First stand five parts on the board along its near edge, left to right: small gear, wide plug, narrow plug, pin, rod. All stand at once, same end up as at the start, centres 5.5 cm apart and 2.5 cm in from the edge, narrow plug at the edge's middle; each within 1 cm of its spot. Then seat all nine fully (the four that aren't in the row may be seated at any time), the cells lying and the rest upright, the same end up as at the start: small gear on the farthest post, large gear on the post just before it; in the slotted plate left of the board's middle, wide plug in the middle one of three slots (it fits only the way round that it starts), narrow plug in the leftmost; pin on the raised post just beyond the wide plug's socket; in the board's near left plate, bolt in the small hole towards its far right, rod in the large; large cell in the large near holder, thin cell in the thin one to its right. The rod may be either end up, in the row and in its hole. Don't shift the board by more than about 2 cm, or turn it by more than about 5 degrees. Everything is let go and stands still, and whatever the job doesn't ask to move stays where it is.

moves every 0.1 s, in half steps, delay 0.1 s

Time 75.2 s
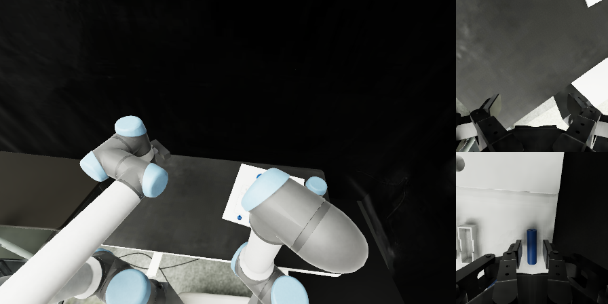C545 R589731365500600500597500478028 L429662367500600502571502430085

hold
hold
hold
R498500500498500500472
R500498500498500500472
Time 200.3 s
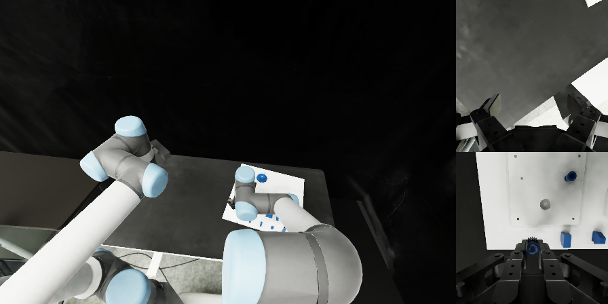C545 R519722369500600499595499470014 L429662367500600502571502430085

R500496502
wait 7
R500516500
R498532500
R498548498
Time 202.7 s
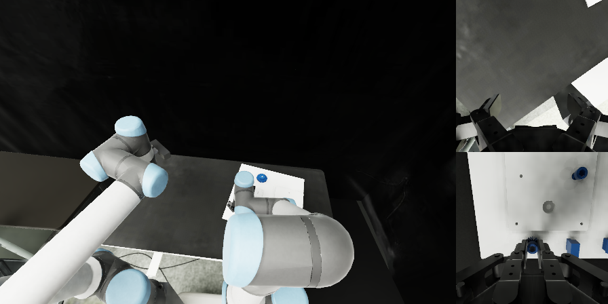C545 R518729369500600500595500470014 L429662367500600502571502430085

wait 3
R500500498500500500514
R500500498500500500514
R502482498500500500514
R502462500500500500505
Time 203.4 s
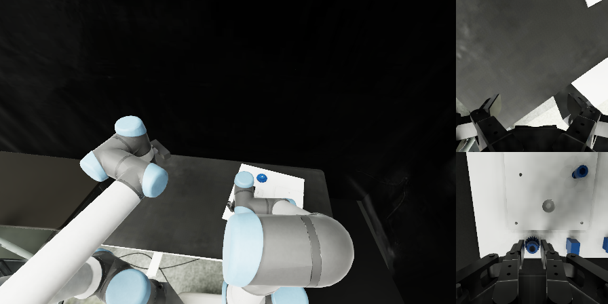C545 R518729369500600499595500470023 L429662367500600502571502430085

R527430494
R551412487
R593420474
R615438468
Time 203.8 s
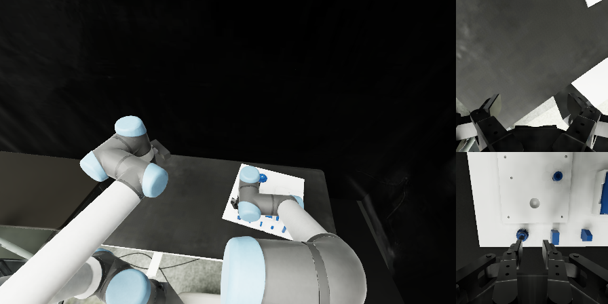C545 R523720367500600499595499470028 L429662367500600502571502430085

R634464464
R638474462
R638492458
R638498456
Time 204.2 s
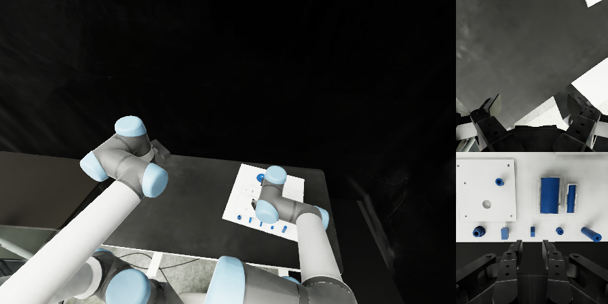C545 R548711360500600499595500470028 L429662367500600502571502430085

R620514461
R603524467
R560534481
R531536489
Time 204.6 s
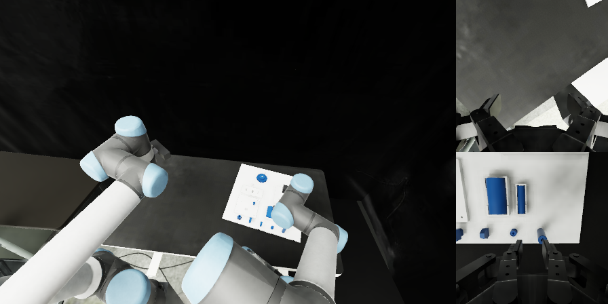C545 R569714354500600499595500470028 L429662367500600502571502430085

R506522497
R504510498
hold
hold
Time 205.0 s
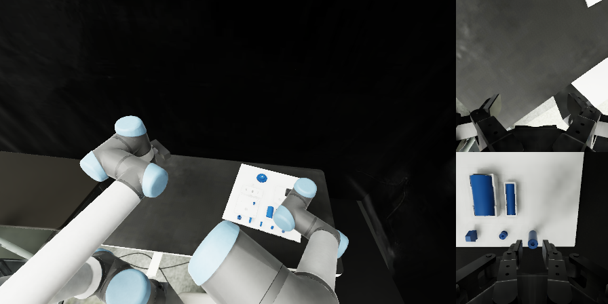C545 R571718353500600499595500470028 L429662367500600502571502430085

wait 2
R488482503
R475466508
R428460524
R390468536
R355484545
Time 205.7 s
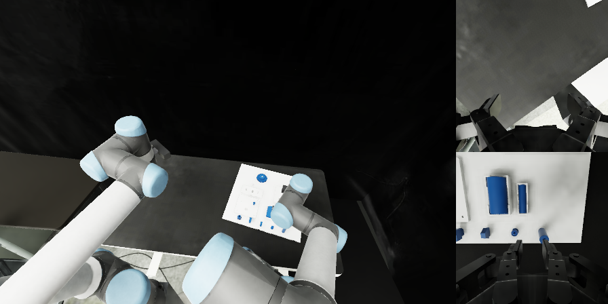C545 R563713355500600499595500470028 L429662367500600502571502430085

R351494547
R347510549
R347518549
R368542542
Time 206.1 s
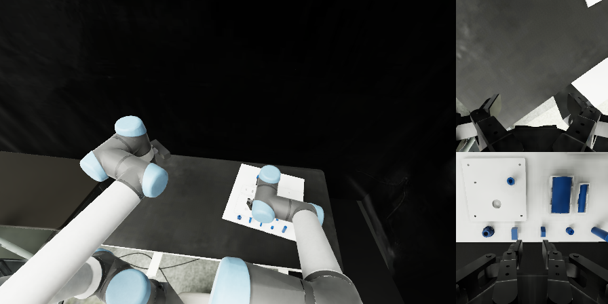C545 R536713363500600499595499470028 L429662367500600502571502430085

R390558534
R438562521
R469552511
R494528503
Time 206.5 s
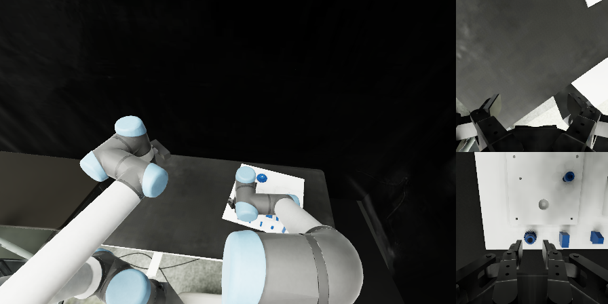C545 R519722369500600499595499470028 L429662367500600502571502430085

R496512500
hold
hold
R498510500
R498522500
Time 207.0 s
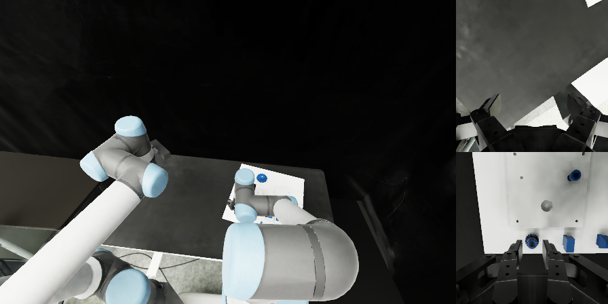C545 R519725369500600499595500470028 L429662367500600502571502430085

R500526500
R500522498
R500512498
R500508500
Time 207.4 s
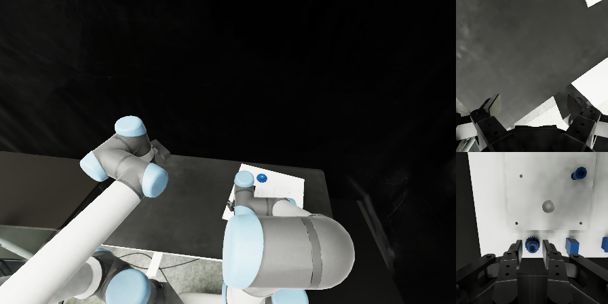C545 R519729369500600500595500470028 L429662367500600502571502430085

hold
hold
hold
hold
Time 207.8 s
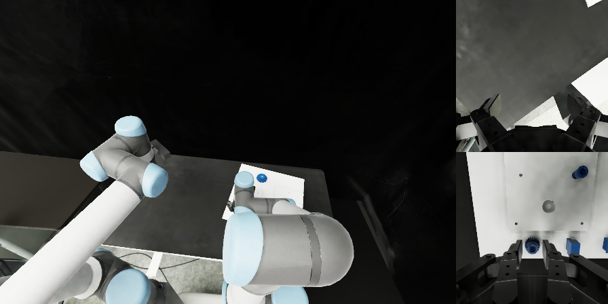C545 R519729369500600499595500470028 L429662367500600502571502430085

R500498500500500500473
R500498500500500500473
R500496500500500500475
R500498500500500500487
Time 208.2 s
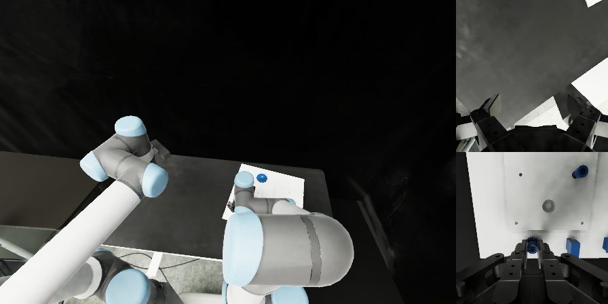C545 R518729369500600499595500470013 L429662367500600502571502430085

R500480500500500500487
R500460502500500500487
R500444502
R500442504
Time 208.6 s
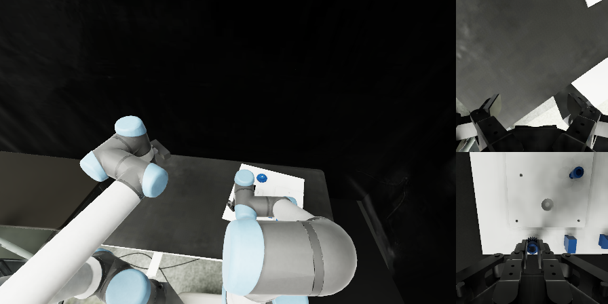C545 R518725369500600499595499470014 L429662367500600502571502430085

R500462502
R500480504
R500496502
R500496502
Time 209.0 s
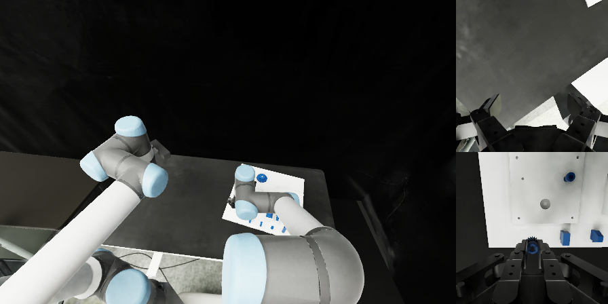C545 R518720369500600499595499470014 L429662367500600502571502430085

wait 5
R500516500
R500532498
R500548498
R500550498
R500540498
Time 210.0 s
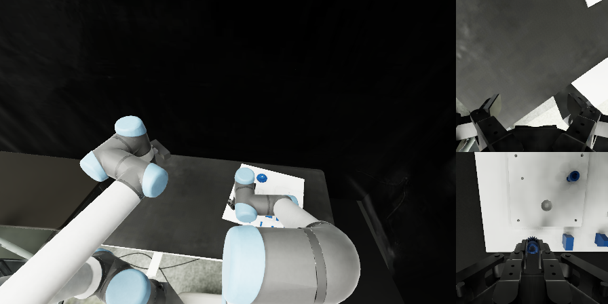C545 R518725369500600500595500470014 L429662367500600502571502430085

R500528496
R500514496
R500508496
R500504496
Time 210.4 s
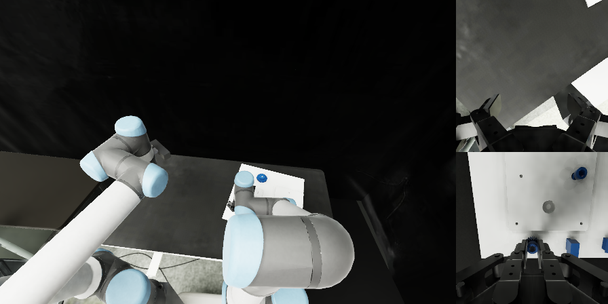C545 R518729369500600500595500470014 L429662367500600502571502430085

R500504496
R500504498
R500504498
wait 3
R500502498500500500514
R500500498500500500514
R502482498500500500514
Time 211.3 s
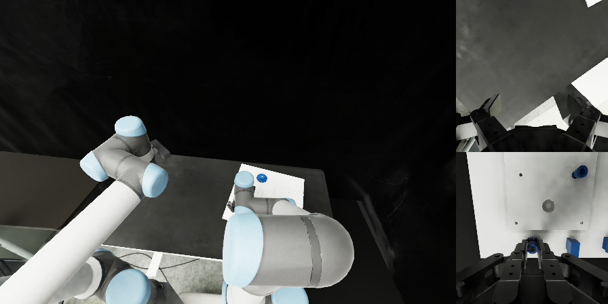C545 R518729369500600499595500470018 L429662367500600502571502430085

R502464500500500500505
R527432494
R551414487
R595418474
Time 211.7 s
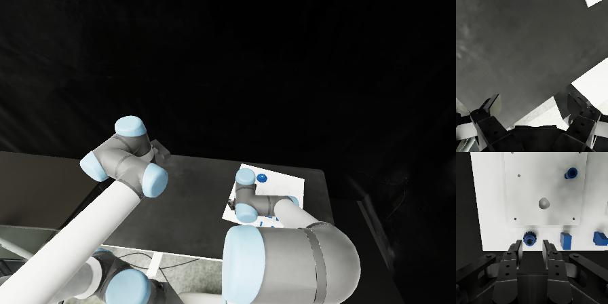C545 R521722368500600499595499470028 L429662367500600502571502430085

R617438468
R636464462
R636476460
R638492458
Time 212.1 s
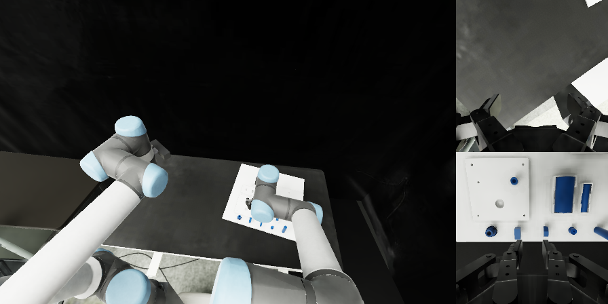C545 R542712362500600499595500470028 L429662367500600502571502430085

R638498458
R620516463
R603526467
R562536479
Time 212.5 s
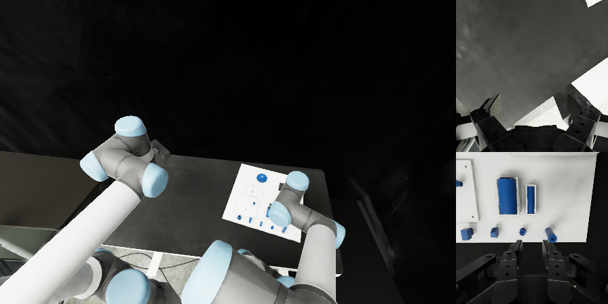C545 R565712355500600499595500470028 L429662367500600502571502430085

R533536489
R506524497
R502510496
hold
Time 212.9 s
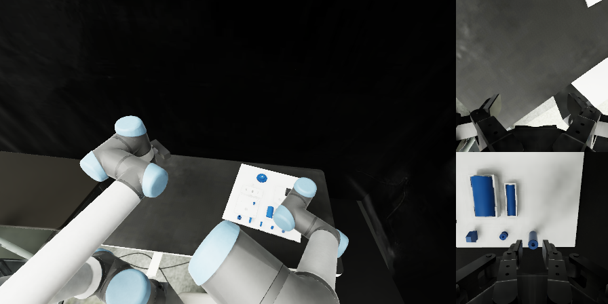C545 R571718353500600500595500470028 L429662367500600502571502430085

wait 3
R490484503
R475468508
R428462524
R390468536
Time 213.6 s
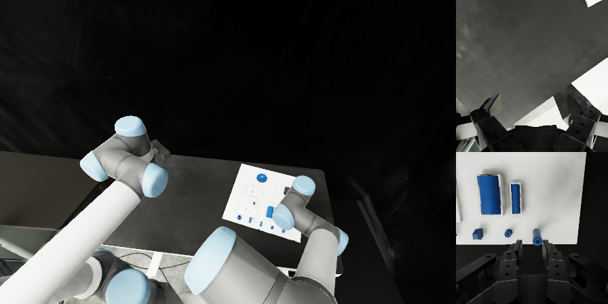C545 R568715354500600499595500470028 L429662367500600502571502430085

R355484547
R351492549
R347510549
R349518551
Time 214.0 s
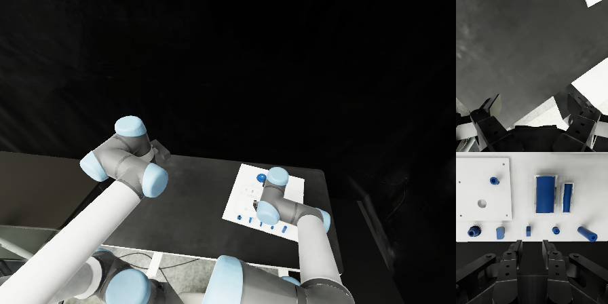C545 R543712361500600499595500470028 L429662367500600502571502430085

R370542543
R390558538
R438560523
R467552513
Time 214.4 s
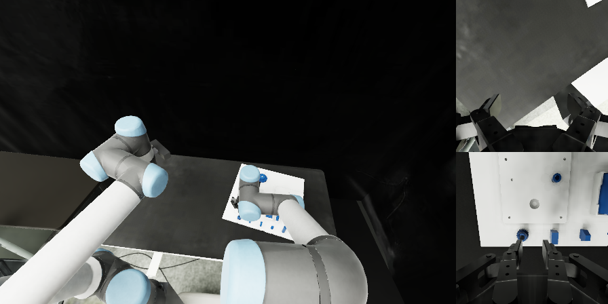C545 R521720368500600499595499470028 L429662367500600502571502430085

R494528503
R496514502
hold
hold
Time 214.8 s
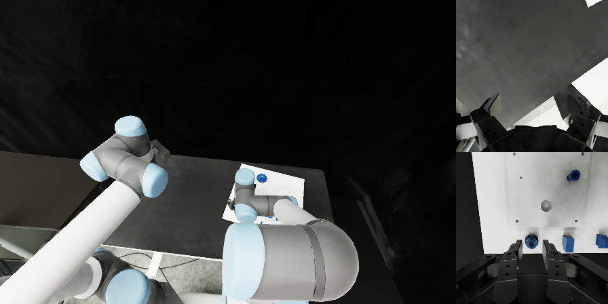C545 R519725369500600499595499470028 L429662367500600502571502430085

R498510500
R498522500
R498526500
R500522500
R500512498
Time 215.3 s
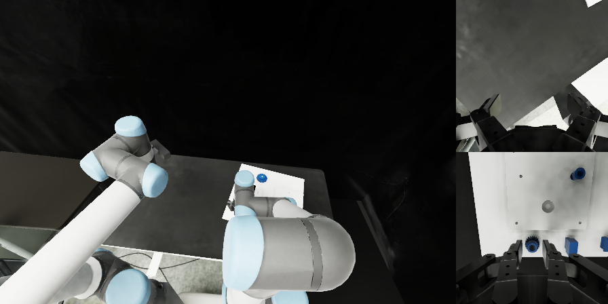C545 R519728369500600500595500470028 L429662367500600502571502430085

R500506498
hold
hold
hold
R500500500500500500473
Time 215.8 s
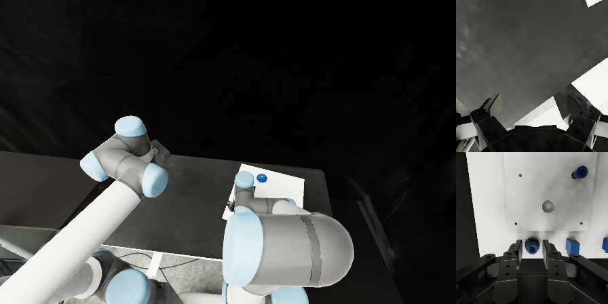C545 R519729369500600499595500470028 L429662367500600502571502430085

R500498500500500500473
R500498500500500500475
R500498500500500500487
R500480500500500500487
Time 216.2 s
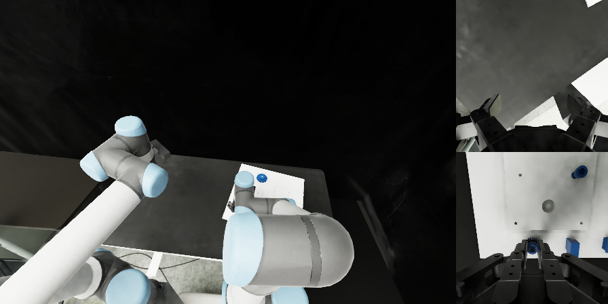C545 R519729369500600499595500470014 L429662367500600502571502430085

R500462500500500500487
R500446502
R500442504
R500460504
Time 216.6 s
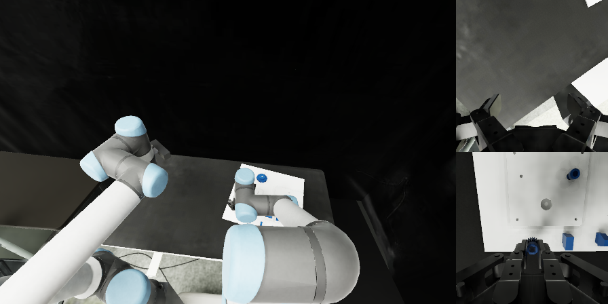C545 R519723369500600499595499470014 L429662367500600502571502430085

R500480502
hold
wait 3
R500514500
R500532500
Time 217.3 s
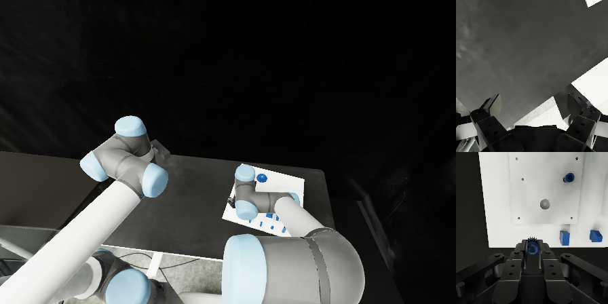C545 R519720369500600499595500470014 L429662367500600502571502430085

R500548500
R500550500
R500538498
R500526498
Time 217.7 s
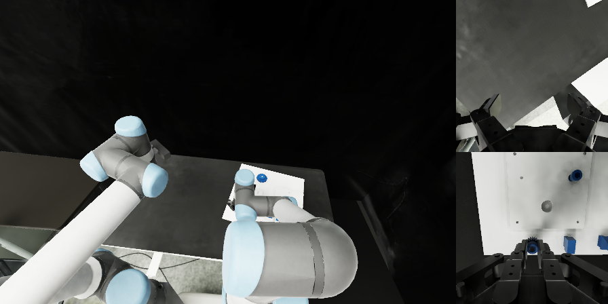C545 R519727369500600500595500470014 L429662367500600502571502430085

R500512498
R500508498
R500504496
R500504498
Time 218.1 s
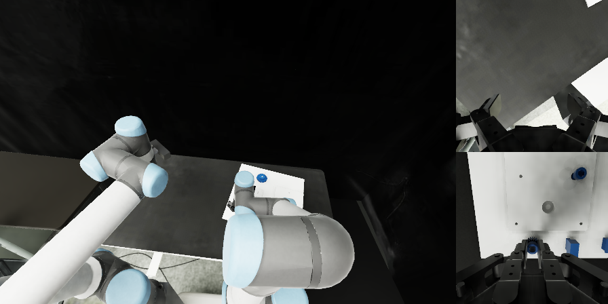C545 R519729369500600500595500470014 L429662367500600502571502430085

hold
hold
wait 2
R500500500500500500514
R500500500500500500514
